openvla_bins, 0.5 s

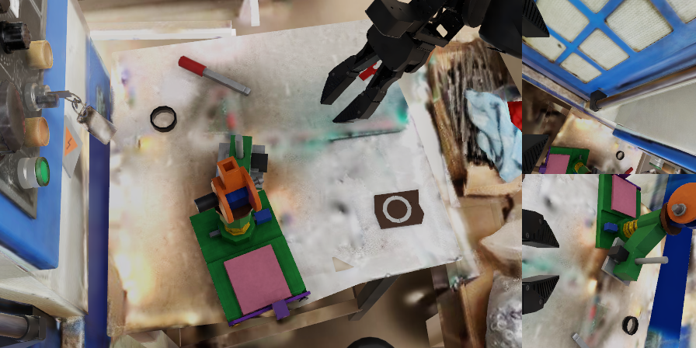R 121 -106 1035, -57 60 56, -46 -80 38, 34. L -209 256 449, -32 -10 94, 81 -55 21, 108. Camera 1039, 0 -37 -93

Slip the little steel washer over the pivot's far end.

154 96 164 167 170 90 83 128 128 128 128 128 128 255
